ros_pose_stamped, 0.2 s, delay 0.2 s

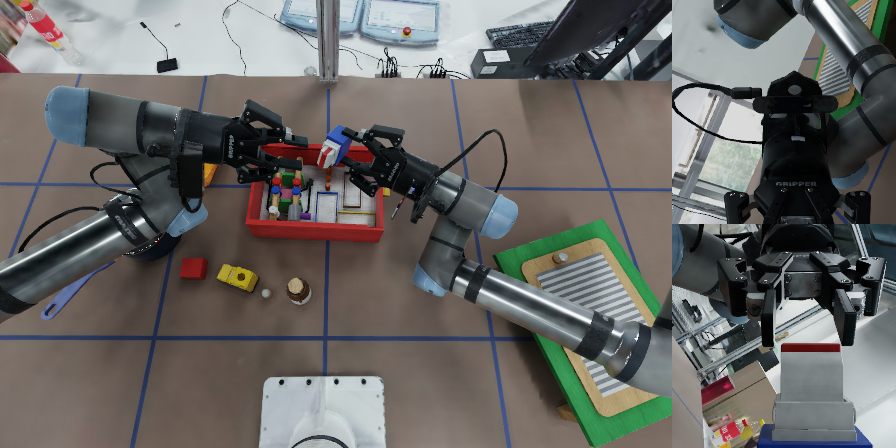R 532 -41 297, 43 90 9, 41 -28 87, 50. L 482 36 345, 2 -95 -31, -40 28 -87, 41. Camera 188 -20 788, 36 -1 -93, 0 -100 1
right_pose: {position: {x: 0.5316, y: -0.0408, z: 0.2970}, orientation: {x: -0.311, y: -0.598, z: -0.738, w: 0.022}}
right_gripper: {position: 0.0499}
left_pose: {position: {x: 0.4818, y: 0.0358, z: 0.3455}, orientation: {x: 0.172, y: -0.791, z: 0.577, w: 0.110}}
left_gripper: {position: 0.0412}

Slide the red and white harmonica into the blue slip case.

right_pose: {position: {x: 0.5318, y: -0.0410, z: 0.2969}, orientation: {x: -0.311, y: -0.598, z: -0.738, w: 0.022}}
right_gripper: {position: 0.0103}
left_pose: {position: {x: 0.4806, y: 0.0418, z: 0.3471}, orientation: {x: 0.171, y: -0.791, z: 0.577, w: 0.110}}
